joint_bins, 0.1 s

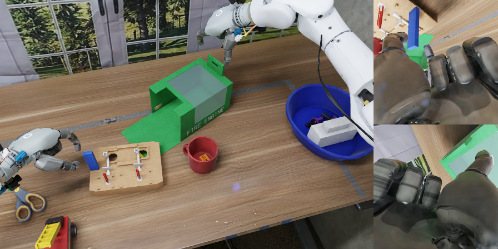R joints 8 -38 -44 -56 -50 39 34, 747 -241 222, 22 -24 -95, -90 -42 -10, 90, tips -71 -111 232, -68 -219 233, -23 -142 136, -2 -144 133, 17 -151 126. L joints 38 57 26 -82 16 -33 -18, 563 216 119, 2 -39 -92, 99 -13 8, 35, tips -79 141 220, -79 184 221, -45 148 126, -24 150 123, -4 157 116. Camera 39 67 852, 59 -17 -79, -28 -96 0

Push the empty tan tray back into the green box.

128 128 128 128 128 128 128 251 128 128 128 128 128 128 128 128 128 128 128 128 128 128 128 123 125 131 136 127 123 125 101 128 128 128 128 128 128 128 128 128 128 128 128 128 128 128
